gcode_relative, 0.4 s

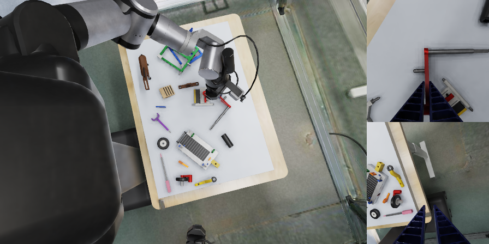R 200 -292 153, 24 15 -96, -28 -93 -22, 17. L 428 178 40, 21 -27 -94, -80 -60 0, 10. Camera 211 -50 995, 4 16 -99, 97 -24 0

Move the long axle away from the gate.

T1 G91 G1 X0.0 Y0.0 Z0.0 A0.0 B0.0 C0.0 S16.1
T2 G91 G1 X-0.2 Y-0.3 Z9.8 A0.0 B0.0 C0.0 S0.0
